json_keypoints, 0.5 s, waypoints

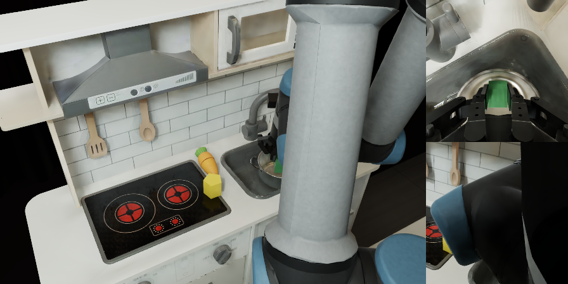R 465 -156 -10, 29 -18 -94, -50 -86 0, 26. Camera -113 355 641, 68 -37 -63, -48 -88 0
{"arm": {"points": [430.1, -135.2, 103.0, 476.9, -136.5, -9.8, 454.0, -175.9, -9.7]}}

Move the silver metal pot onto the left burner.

{"arm": {"points": [405.6, -91.5, 144.0, 446.1, -85.4, 28.3, 435.5, -135.8, 33.5]}}
